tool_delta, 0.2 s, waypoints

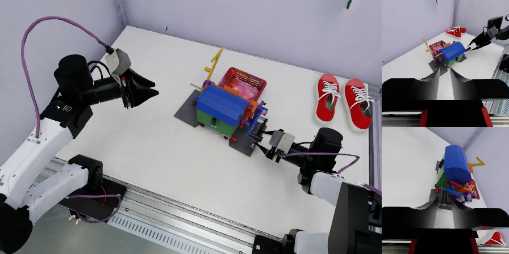R 214 687 389, -81 15 57, 43 -51 75, 35. L -101 540 464, 92 7 38, 38 0 -92, 28. Camera 800, 1 85 53, 100 -1 0

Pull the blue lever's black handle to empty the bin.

R491499504497497502501 L500500500501499500499
